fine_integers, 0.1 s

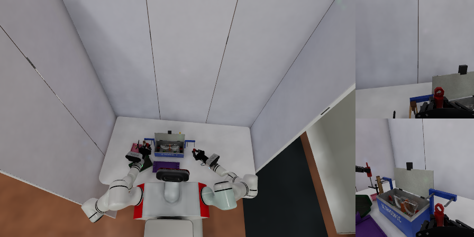R 383 -156 112, 70 66 -28, 66 -74 -8, 18. L 391 179 192, 91 -24 -34, -26 -97 0, 18. Camera -186 -14 1447, 54 -1 -84, 0 -100 1
38328,-15582,11154,-20605,-7112,-14981,1774,39135,17898,19154,24387,-3184,17055,1779

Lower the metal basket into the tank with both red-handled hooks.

38775,-15648,10806,-20565,-6992,-14938,0,39135,17898,19154,24382,-3196,17042,0
